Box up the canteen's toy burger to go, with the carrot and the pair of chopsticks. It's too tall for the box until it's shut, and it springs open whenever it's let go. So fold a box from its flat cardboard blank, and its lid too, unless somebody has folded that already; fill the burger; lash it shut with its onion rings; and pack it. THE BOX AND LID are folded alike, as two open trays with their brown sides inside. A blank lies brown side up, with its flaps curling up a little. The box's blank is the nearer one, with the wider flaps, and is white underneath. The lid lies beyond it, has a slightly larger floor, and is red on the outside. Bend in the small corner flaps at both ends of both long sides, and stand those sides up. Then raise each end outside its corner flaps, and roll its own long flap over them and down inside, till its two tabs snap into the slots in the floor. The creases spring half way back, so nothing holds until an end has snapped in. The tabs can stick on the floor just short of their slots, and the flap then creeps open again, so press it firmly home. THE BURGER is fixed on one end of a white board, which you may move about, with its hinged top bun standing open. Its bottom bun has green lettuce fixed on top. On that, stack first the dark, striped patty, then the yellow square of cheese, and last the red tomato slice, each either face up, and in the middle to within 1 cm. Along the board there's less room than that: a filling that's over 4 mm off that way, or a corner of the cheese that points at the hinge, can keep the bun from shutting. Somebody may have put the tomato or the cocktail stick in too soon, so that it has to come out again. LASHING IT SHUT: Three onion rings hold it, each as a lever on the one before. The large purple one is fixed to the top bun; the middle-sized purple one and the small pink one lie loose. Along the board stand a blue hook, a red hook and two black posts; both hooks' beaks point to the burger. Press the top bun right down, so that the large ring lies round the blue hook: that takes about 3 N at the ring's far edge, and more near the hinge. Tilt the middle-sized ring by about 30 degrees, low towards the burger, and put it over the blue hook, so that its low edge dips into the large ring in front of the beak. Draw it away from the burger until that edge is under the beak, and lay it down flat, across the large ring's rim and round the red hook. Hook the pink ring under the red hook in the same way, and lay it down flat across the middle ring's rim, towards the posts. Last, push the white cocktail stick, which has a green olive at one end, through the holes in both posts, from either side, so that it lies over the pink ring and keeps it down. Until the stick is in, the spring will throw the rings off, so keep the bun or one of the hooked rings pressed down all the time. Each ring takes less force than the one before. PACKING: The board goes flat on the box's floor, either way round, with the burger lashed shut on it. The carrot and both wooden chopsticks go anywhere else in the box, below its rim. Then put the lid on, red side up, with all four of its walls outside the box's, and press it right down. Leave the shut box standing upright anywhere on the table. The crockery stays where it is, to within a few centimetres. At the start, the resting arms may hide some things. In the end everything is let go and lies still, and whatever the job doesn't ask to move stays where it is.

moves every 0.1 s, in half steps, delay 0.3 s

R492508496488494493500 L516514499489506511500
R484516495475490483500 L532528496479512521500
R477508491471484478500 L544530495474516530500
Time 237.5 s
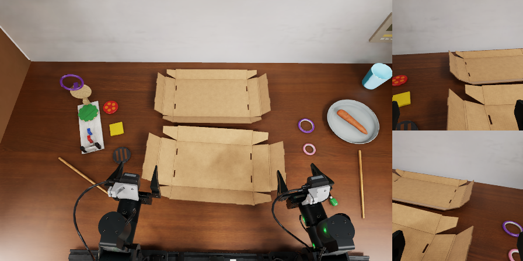C564 R569672306483511598598493518095 L461668310509508599600499491095

R473482492477482475500 L542512496478516533500
R471478492478480473500 L536502496482516535494
R472482494478478473500 L532504494482516537494
R478484495478480471500 L532502494486518539495
R480484495480478471500 L534498494488520541500
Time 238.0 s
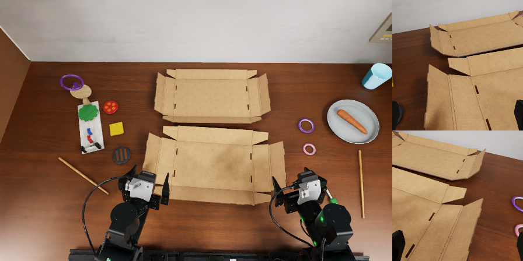C564 R566681303479537591596489526095 L470679308518530594597509479094

R482484495480478471500 L534498494490520543500
R482484497480476473500 L532498494492520543500
R480484497480476473500 L530498494494520542500
R480484497482474473500 L530496494496520540500
R482484497482474473500 L530494494498522540494
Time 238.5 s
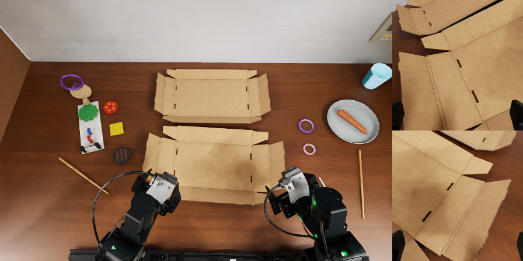C564 R562686299475562574588482544095 L478686304522550584587529460088

R484484499482472473500 L530492494500522540495
R482484499483472475500 L530490494502524542500
R482484499485470475500 L532490494502524540500
R482484499485470477500 L532490494504524540500
R482486501483470477500 L532490494504526540500
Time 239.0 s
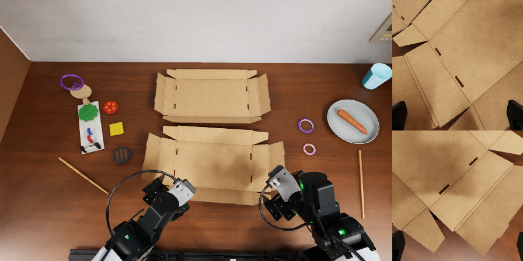C564 R559690294477581553576481562095 L485692300519564575567547443083

R482486501483468477500 L532488494506526540495
R482484501483468477500 L534486494510528537495
R482484501483466477500 L534484494512528537500
R482486503483466479500 L534486494510528537500
R482488503483466481500 L534484494512528537500
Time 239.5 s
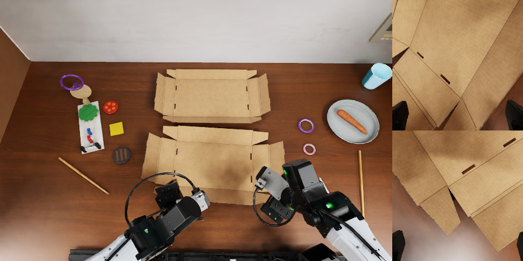C564 R557692289484595527558487581095 L491697295512572568536561429079

R482488501481464481500 L536486494512528535500
R482488501481464481500 L532496496512524529500
R482488503485466483500 L528500500509518522500
R484488507491474488500 L522498503509512514500
R487488511500482494500 L522496507508508504500
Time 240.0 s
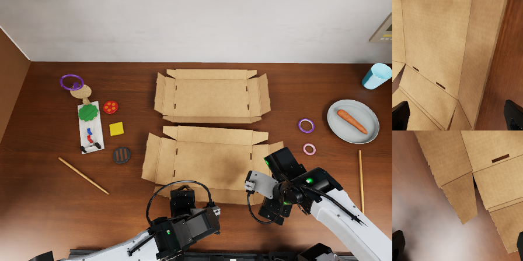C564 R555693285494600506541497591095 L495700291507574567506567426079

R489486515504490498500 L521496509508504500500
R491486515504492500500 L516502507506502500500
R493486514504494500500 L510508503
R493488512504494500500 L508510504
R493490510 L504514502
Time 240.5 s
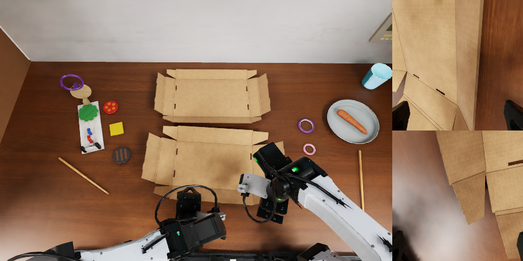C564 R554693284500600498530502595095 L497703291505573569495569427079

R496494506 L500512500
L500506500
hold
hold
hold
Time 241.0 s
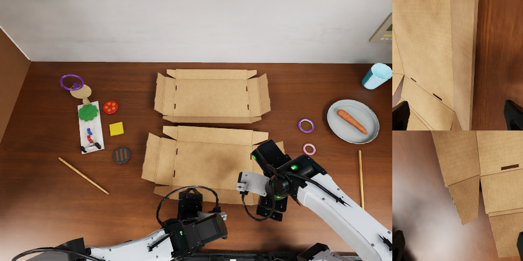C564 R553692286500600499528501596095 L498705291505572569496569428079

L507502516
L508506530
L503506524
L499508524
L505506524
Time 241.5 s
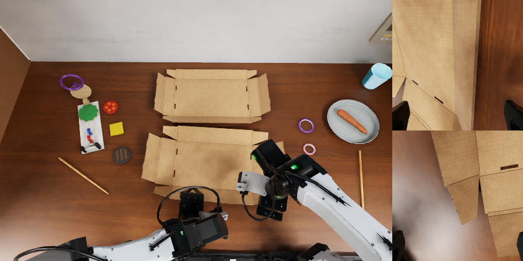C564 R553692286500600500527500596095 L500705292506571570496570429079

L505508526
L507504520
L506506508498502498494
L508506500498500498494
L506508496498500498488
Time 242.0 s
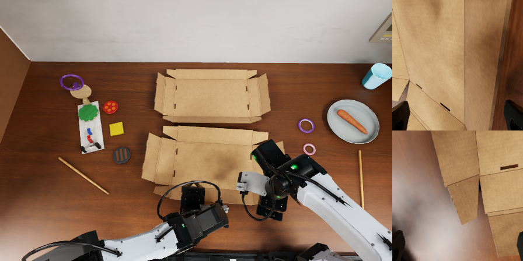C564 R553692286500600499527500596095 L499707297504571571494571430079

L502512494498500498488
L501512490498500496488
L501512490498498498488
L502508492498498498491
L502504496
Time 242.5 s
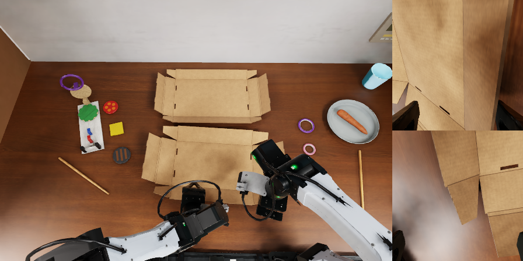C564 R553692286500600499527500596095 L500708297505571571494571430061

hold
hold
L502500500500498496494
L502500500500498496494
L502500500500498498488
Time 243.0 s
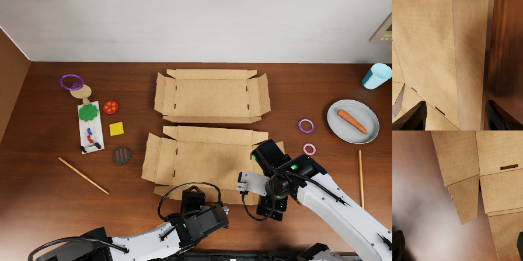C564 R553692286500600499527500596095 L500709296505571570493570429050

L502500500500498498488
L502500500500500498488
L500500500500500500488
L500500500500500500488
L500500500500500500488
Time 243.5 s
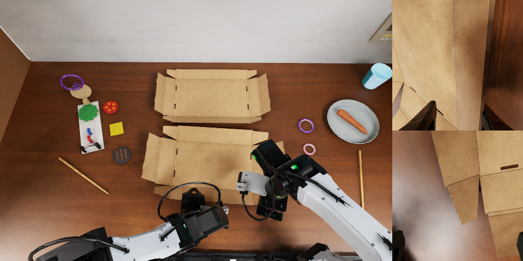C564 R553692286500600499527500596095 L500709296505571570495570429033

L500500500500500500488
L500500500500500500490
L500500500500500500493
L500500500500500500495
hold
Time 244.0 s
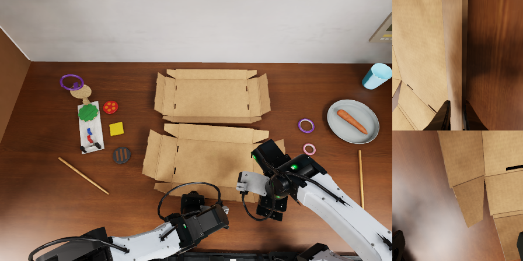C564 R553692286500600499527500596095 L500709296505571570495570429009

L500504498
L500504498
L500504498
L498500496480506501504
L494496496466510504500
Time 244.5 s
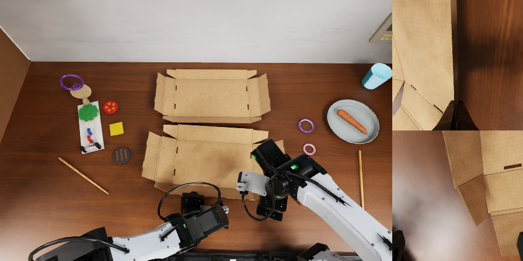C564 R553692286500600499527500596095 L500708296505570571496571430003

L498492494452514503500
L504492494448518503500
L506494492446524503500
L507496488446526503500
L509496487446530505500
L509498487446530505500
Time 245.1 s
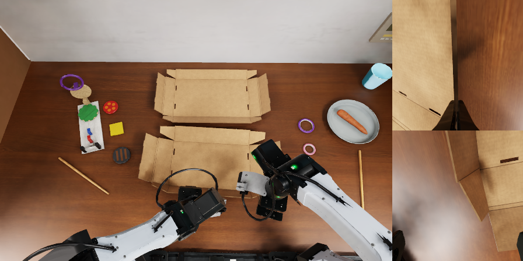C564 R553692286500600499527500596095 L497707296503585553494553415003

L509498487446532505500
L507498488448532505500
L509500487464528500500
L512502491480522495500
L510502491488516495500
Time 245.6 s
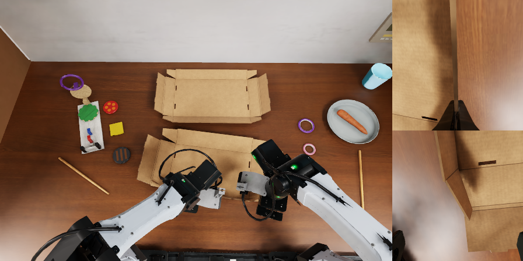C564 R553692286500600499527500596095 L496707294500598521485520403003

L510502493490512495500
L510502493490508495500
L510502493490508495500
L510502493492506494500
L508502494494504496500
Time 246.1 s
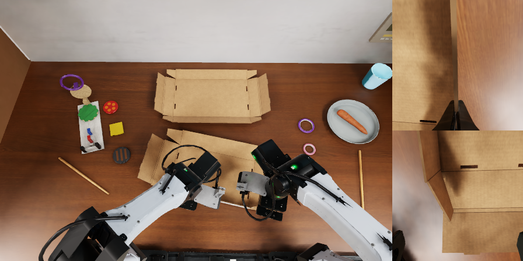C564 R553692286500600499527500596095 L496707293500599511478511403003

L508502494496502496500
L508502494
L506502494
L506502496
L504502496
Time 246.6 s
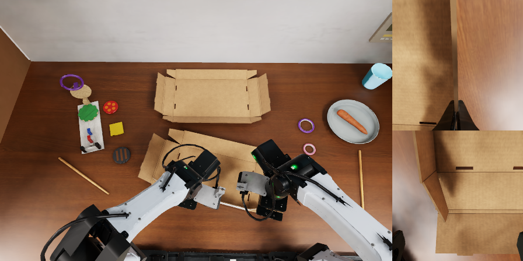C564 R553692286500600499527500596095 L496707293501600509476509403003

L504502498
hold
hold
hold
R500530498
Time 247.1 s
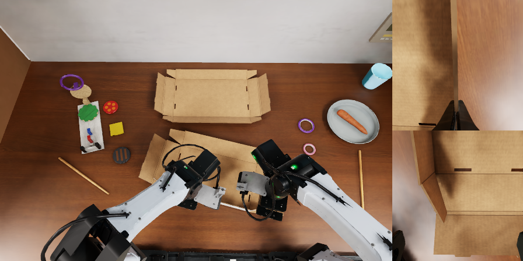C564 R553692286500600499527500596095 L497707293502600508475508403003

R502560496
R505560488
R514574473492498494500
R511582479
R513570475494498496500
R516544497492498494500
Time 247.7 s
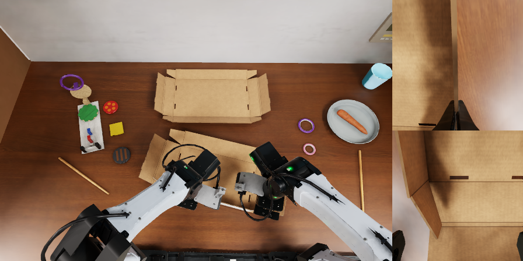C564 R552697288499600502527499596095 L497707293502600508475508403003

R512520533494498496500
R501514556
R486502571
R506478568
R534456564
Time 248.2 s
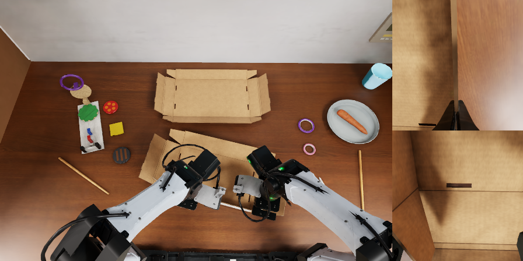C564 R554707289501600498527502596095 L497707293502600507475508403003

R544460570500500504500
R538478576494496504500
R525496559492494502500
R519500557490494505500
R518498563488494507500
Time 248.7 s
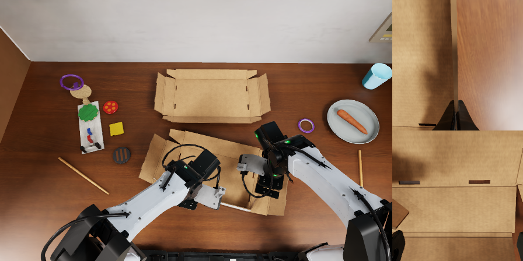C564 R558701306501600498529502596095 L497707293502600507475508403003

R521500579488496507500
R513514555488496509500
R506526530488496509500
R500548504481496511500
R498568496477498511500
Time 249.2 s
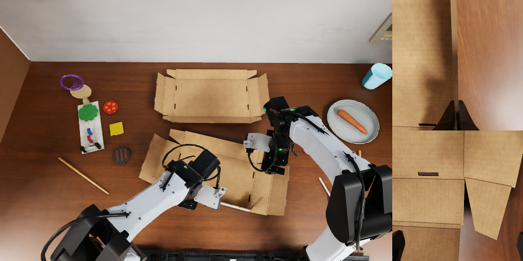C564 R562701319501600491528508596095 L497707293502600507475508403003

R491546474484500509500
R484514457498500506500
R479486443506502506500
R474470435510502503500
R469464440514502503500
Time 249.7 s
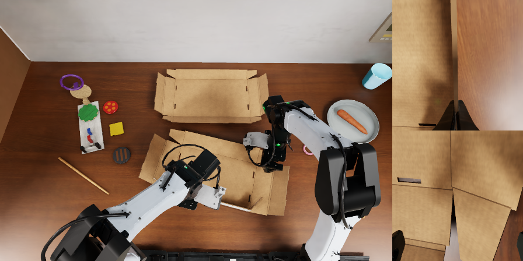C564 R563710319499598481526519595095 L497707293502600507475508403003

R468468436512502501500
R497456444510504499500
R525442454512504497500
R547452479511498511500
R556472497511490523500
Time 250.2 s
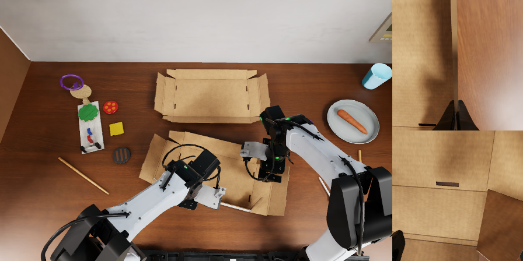C564 R559703310499600491524509597095 L497707292502600507475508403003

R562498506506482534500
R550508507505472544500
R543508516509468550500
R537510520509466552500
R534508530511464553500
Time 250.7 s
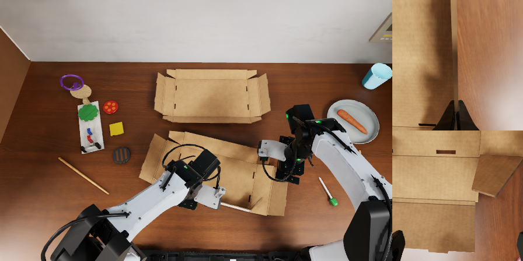C564 R570696311490599498524505597095 L497707292502600507475508403003

R534500538517464555500
R526504535517468551500
R516510531519472545500
R495536522516480531500
R483558515511488521500
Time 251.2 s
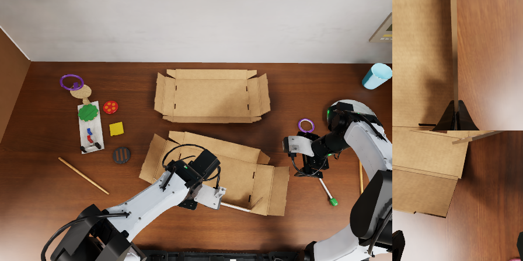C564 R582698316462593496508507599095 L497707292502600507475508403003

R480550505507494514500
R471556488497496512500
R463562486497496510500
R441552491497486510500
R421538488495476510500
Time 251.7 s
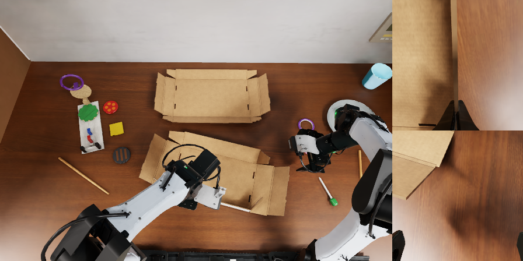C564 R584706322452588500498499600095 L497707292502600507475508403003

R416522497499472510500
R424514502501474510500
R438508508502478508500
R455502511502486508500
R460500508502488508500
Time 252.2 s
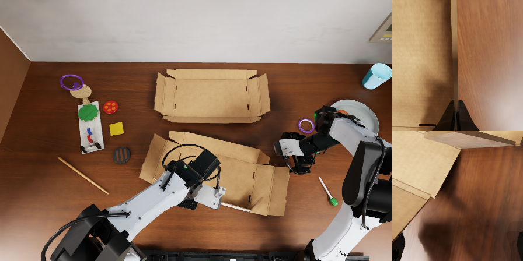C564 R573713322451587493485500599095 L497707292502600507475508403003

R464502504500492508500
R462502502498492508500
R464502500498492508500
R466500500498494506500
R468500498496494506500
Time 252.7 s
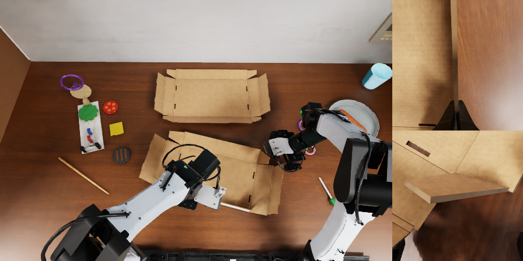C564 R566714324452587489474498597095 L497707292502600507475508403003

R466500498496494508500
R464502500496496508500
R466502498497498510500
R468500498497498510500
R472500498497500512500
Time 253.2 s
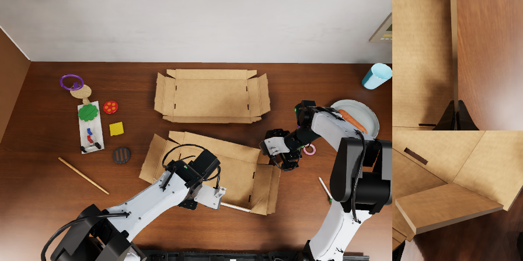C564 R564714325454588487471499596095 L497707292502600507475508403003

R474500497497502512500
R476500497497502510500
R476500497497502510500
R480500497497502510500
R486500499498502506500
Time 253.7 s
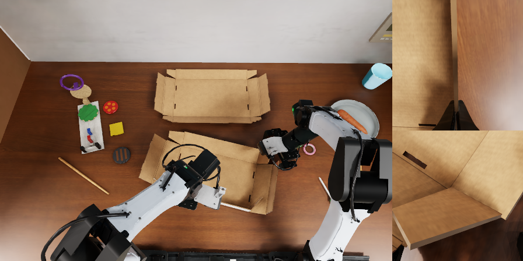C564 R563714325454588486469499595095 L497707292502600507476507403003

R494500500
hold
hold
R504502498
R504502498
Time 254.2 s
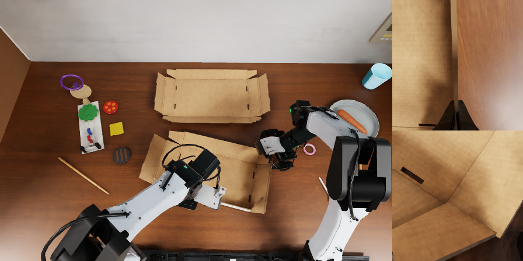C564 R560714324449585485470498595095 L497707292502600507476507403003

R504502498
R504502498
R504502498
R504502498
R504502498
R497500480500494498500
R492498464500490498500
R487490455502488498500
R488474459508486498500
R490460465512492497500
R488456463510496495500
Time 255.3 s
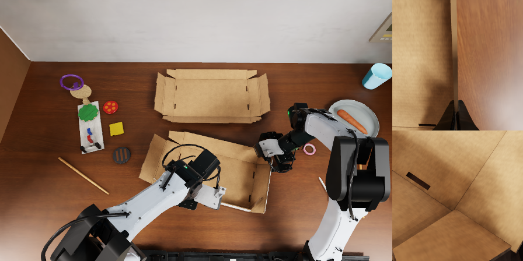C564 R558715321449584482469501595095 L497707292502600507476507403003

R484462459504504496500
R482472461498510494500
R482478463496514496500
R484480471494512498500
R485482481488512493494
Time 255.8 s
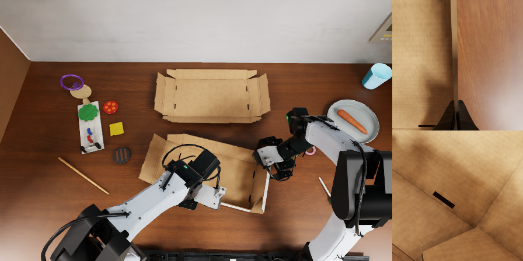C564 R556710315452587486468498595095 L497707292503600507475507403003

R483482491481514489494
R486482497481512487489
R486482509481514487488
R487486515477514485488
R489488513479512487489
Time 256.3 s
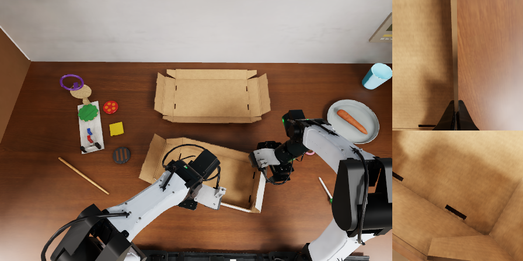C564 R554708311456588483476506597088 L497707292503600507475507403003

R491492511488508493493
R492494506496506496500
R492494504
R494492502
R494492502
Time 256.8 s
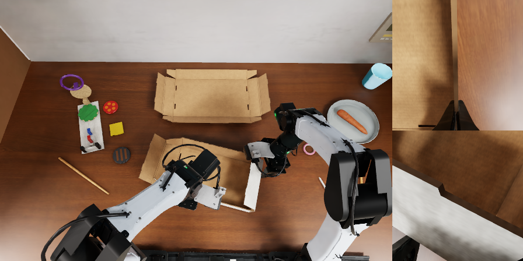C564 R553707312462589475484520597071 L497707292503600507475507403003

R494492504
R494494504
R494496504
R496496502
R496498502
